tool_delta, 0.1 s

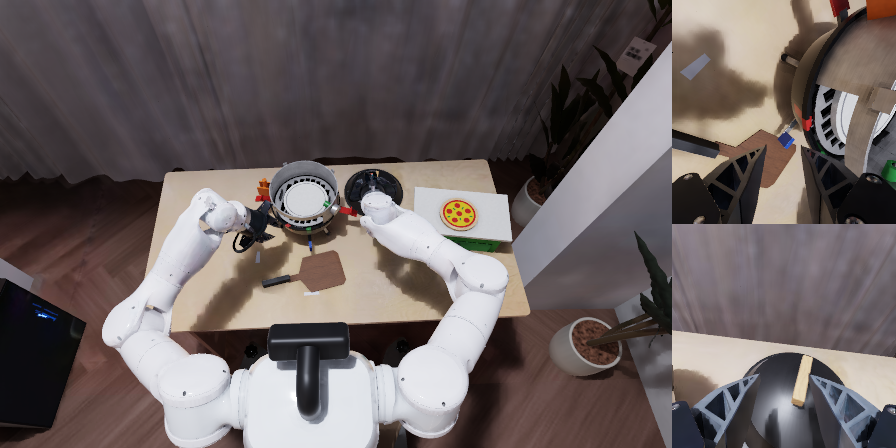R 97 1072 771, -7 53 84, 99 -8 13, 41. L -186 1061 587, 44 86 26, 51 -48 72, 27. Camera 1224, -1 87 50, 100 1 0

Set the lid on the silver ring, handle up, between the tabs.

R472516541484501517501 L510478519500500500499
